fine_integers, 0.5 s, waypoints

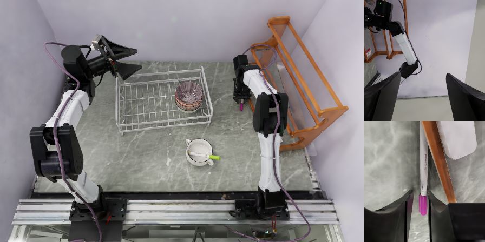R 514 -294 19, 29 -23 -93, -16 -97 19, 22. L 416 165 376, 50 -86 7, -2 7 100, 70. Camera -181 36 967, 52 -4 -85, -1 -100 4
51437,-29443,1933,28804,-1969,4545,2235,41642,16518,37626,14608,4045,4089,6995

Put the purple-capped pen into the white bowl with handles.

51777,-30323,1343,28429,-1857,4846,2126,41638,16514,37618,14612,4066,4071,6938
